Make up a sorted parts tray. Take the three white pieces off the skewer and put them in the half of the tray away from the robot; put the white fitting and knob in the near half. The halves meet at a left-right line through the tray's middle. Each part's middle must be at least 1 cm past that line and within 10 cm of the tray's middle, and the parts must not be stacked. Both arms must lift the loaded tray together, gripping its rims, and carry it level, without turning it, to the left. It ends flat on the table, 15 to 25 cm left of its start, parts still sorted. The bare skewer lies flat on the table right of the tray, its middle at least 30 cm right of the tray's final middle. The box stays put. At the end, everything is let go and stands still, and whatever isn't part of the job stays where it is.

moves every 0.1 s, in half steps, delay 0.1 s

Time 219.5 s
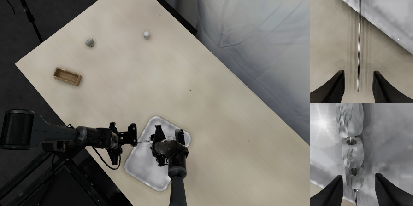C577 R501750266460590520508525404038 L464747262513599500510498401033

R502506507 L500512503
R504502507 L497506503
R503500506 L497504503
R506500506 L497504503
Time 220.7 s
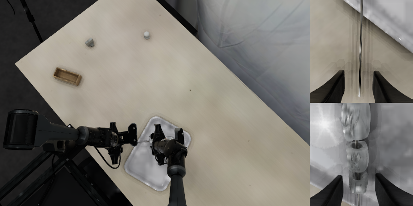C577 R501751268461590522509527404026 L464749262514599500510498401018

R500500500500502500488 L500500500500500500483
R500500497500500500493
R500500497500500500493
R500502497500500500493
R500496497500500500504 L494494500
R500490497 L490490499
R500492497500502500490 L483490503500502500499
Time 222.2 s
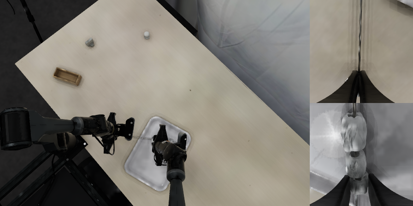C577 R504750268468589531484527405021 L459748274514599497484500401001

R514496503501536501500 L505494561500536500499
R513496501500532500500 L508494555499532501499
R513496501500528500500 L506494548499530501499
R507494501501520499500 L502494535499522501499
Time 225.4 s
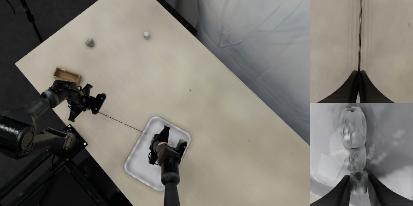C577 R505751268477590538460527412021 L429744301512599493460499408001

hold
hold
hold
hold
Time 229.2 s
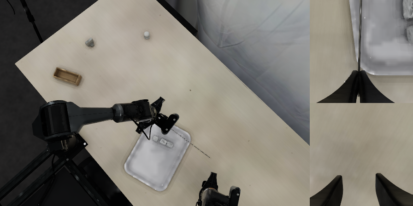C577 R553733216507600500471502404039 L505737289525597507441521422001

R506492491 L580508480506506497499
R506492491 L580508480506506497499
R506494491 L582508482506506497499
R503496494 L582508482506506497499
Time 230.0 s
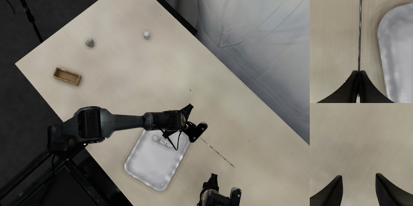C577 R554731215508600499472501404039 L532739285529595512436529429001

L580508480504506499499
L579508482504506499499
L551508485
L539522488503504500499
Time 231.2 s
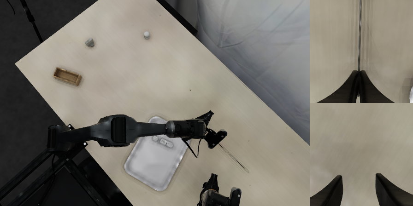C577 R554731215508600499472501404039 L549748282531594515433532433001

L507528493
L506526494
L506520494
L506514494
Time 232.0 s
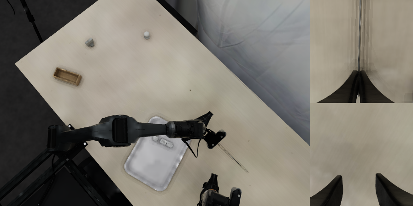C577 R554731215508600499472501404039 L550751281531594515433533433001

L501506496
L500504497
hold
hold
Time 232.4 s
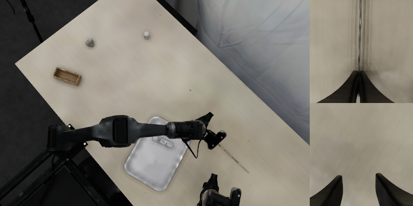C577 R554731215508600499472501404039 L550752281532594514434533433001

hold
L500500500500502500529
L500500500500502500529
L500500500500502500519
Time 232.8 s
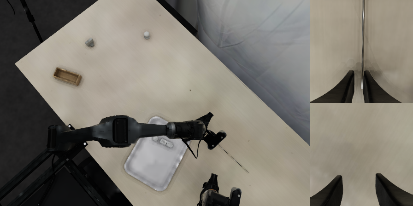C577 R554731215508600499472501404039 L550752281532594514433533433027

hold
hold
hold
hold
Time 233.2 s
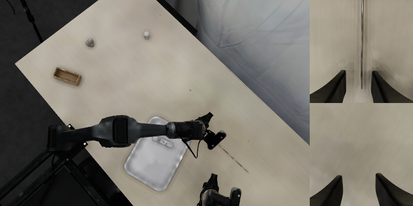C577 R554731215508600499472501404039 L550752281532594514433533433029

L491476497
L482452493
L474428492500498500500
L473412493500496497500
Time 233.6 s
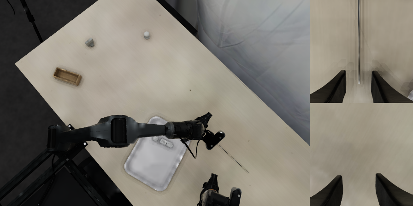C577 R554731215508600499472501404039 L548749281531594514433533433029

L463424512497488497500
L454442533494480494500
L453466554493470493500
L457480573493466490500
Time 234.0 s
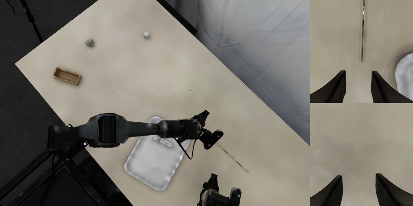C577 R554731215508600499472501404039 L541738283532594515438533429029

L462486580493464487500
L463486578493464485500
L464486577493464485500
L464484577493464485500
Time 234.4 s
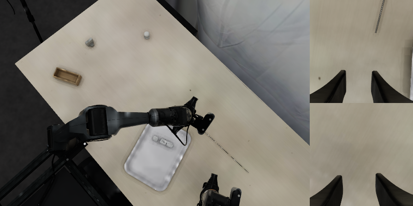C577 R554731215508600499472501404039 L534738294534592518454533418029

L466484578493464485500
L464486577493464485500
L464486577493462485500
L463486576493462485500
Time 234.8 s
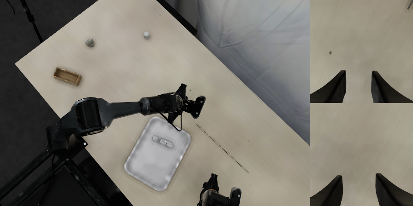C577 R554731215508600499472501404039 L528737307536591522472533410029

L463486576493462485500
L463486576491464483500
L463486576490464485500
L463484576491464483500
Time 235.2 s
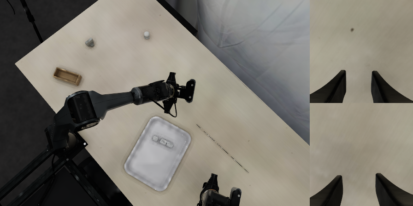C577 R554731215508600499472501404039 L522737319537589525491530405029

L463484576493464485500
L463486576493464485500
L463486576493464485500
L463486576493462485500
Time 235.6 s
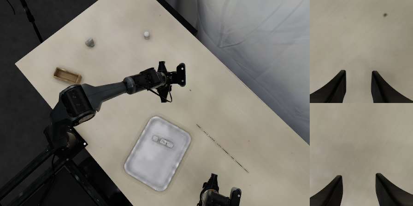C577 R554731215508600499472501404039 L515737331537588529511527404029

L462486574493462485500
L462484574493464485500
L460486576493464485500
L460486576493464485500
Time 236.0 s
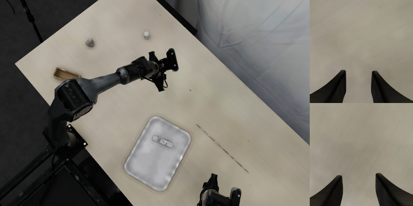C577 R554731215508600499472501404039 L509736342537587533530522407029

L462486577493462485500
L464486580493464485500
L464488580493464485500
L463490578493464485500
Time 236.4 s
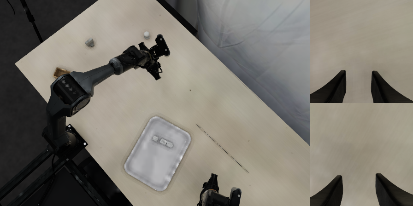C577 R554731215508600499472501404039 L502735354536586537548517414029

L462492577493464485500
L462492577493464485500
L462492577491462486500
L460492576491464486500
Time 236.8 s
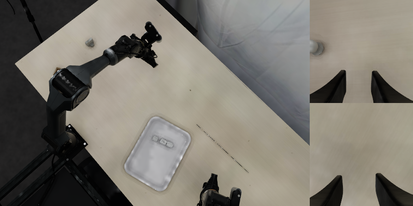C577 R554731215508600499472501404039 L497734365535584541562512422029

L471494550493474490500
L474496544493476490500
L475496543491478492500
L477496544491478492500
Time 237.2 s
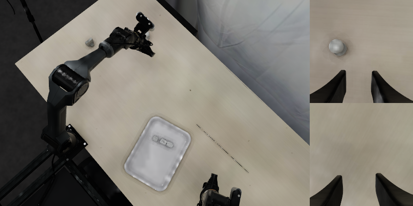C577 R554731215508600499472501404039 L492734375533584543574506433029

L481496531494482494500
L482496527494484494500
L486496523496486496500
L486496523496488496500
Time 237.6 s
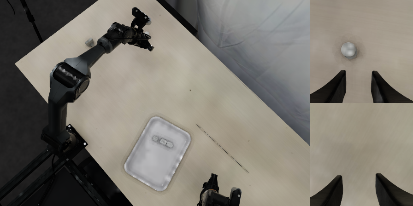C577 R554731215508600499472501404039 L490734380532584544579502439029

L485496521496488496500
L485494521496488496500
L486494520496488496500
L488494519497488494500
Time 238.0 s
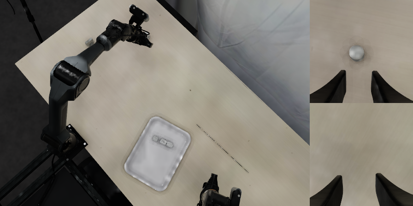C577 R554731215508600499472501404039 L488734383531584545582501442029

L489496517497490494500
L492496511497492497500
L494496509497494497500
L497494506
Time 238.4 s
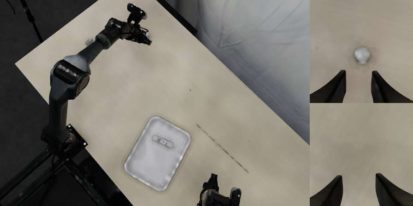C577 R554731215508600499472501404039 L487734385530584545583500445029

L496496504
L496496504
L496496504
L497496503
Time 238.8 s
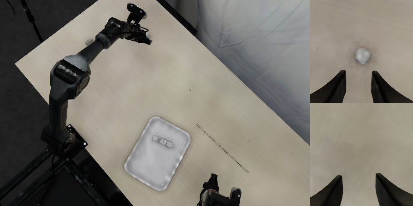C577 R554731215508600499472501404039 L487733385530584545584499445029

hold
hold
hold
hold
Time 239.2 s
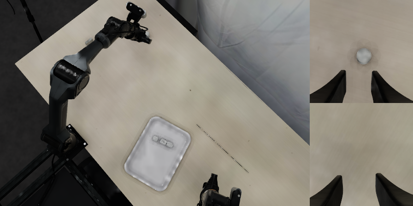C577 R554731215508600499472501404039 L486733385530584545584499446029

L510522510500500500527
L519542521500500500527
L523556525500500500514
L524554524
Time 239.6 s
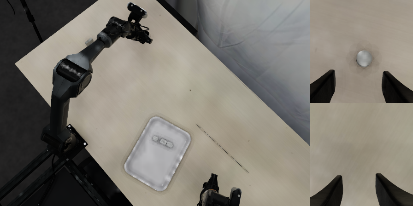C577 R554731215508600499472501404039 L488739388529585544585498447056

L524542524
L519520518506502497500
L519514515507502498500
L520512514507502498500
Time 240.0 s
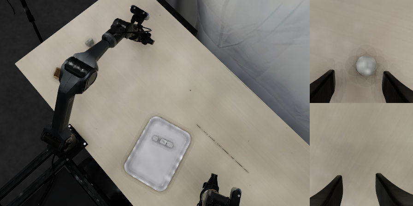C577 R554731215508600499472501404039 L489746390529585543585498448056

L520512514504502499500
L519512510
L516512510
L516512507
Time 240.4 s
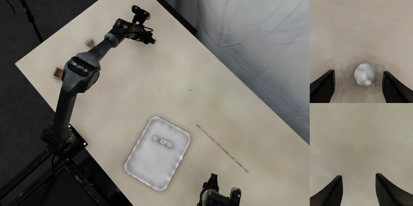C577 R554731215508600499472501404039 L491748392530585544585497448056

L514512505
L513510504
L511506500
L510500498
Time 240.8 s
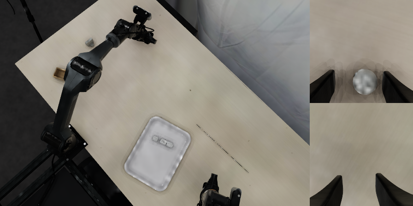C577 R554731215508600499472501404039 L492750394530585544585497448056

L508498497
L507498498
L507498498
L507498498
L507498498
L504498501
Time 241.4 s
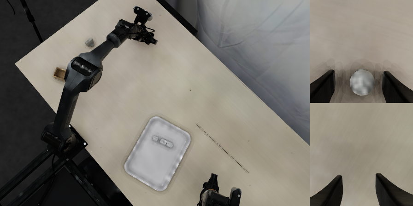C577 R554731215508600499472501404039 L493750393530585544585497447056

hold
hold
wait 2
L500500500503500500460
L500498500503500500460
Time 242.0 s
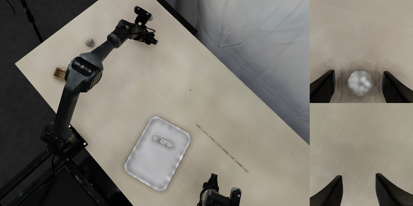C577 R554731215508600499472501404039 L493750393530584545585498447042

L500500500500500500460
L500500497500500500476
L499500496499500501477
L499500496499500501477
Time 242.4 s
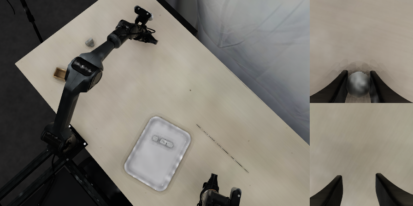C577 R554731215508600499472501404039 L493750394530584546585499447024

L499474496
L499446496
L500424489
L501408484501502499490
L505424460501506499490
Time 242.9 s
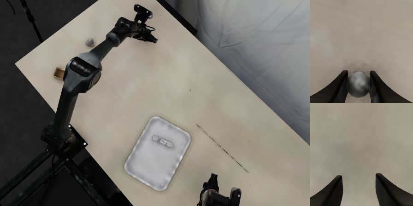C577 R554731215508600499472501404039 L493742392530584545585498447024

L506448439501510499490
L507478421499512501490
L511492416500512500490
L513492418501512499490
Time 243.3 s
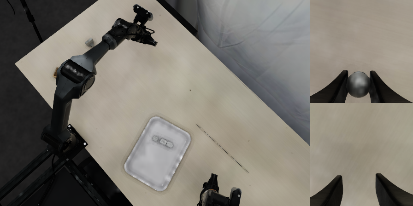C577 R554731215508600499472501404039 L493736380531585542582499443024

L514490419503512497490
L513488421504512496490
L513488421504512496490
L513490421504512496490
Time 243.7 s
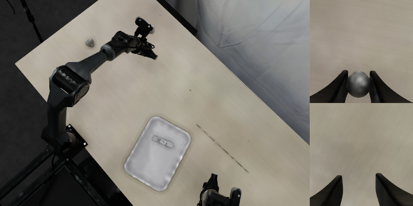C577 R554731215508600499472501404039 L494736366534585540578499437024

L513490421503512497490
L513490421503512497490
L513492421503512497490
L512492419503510497490
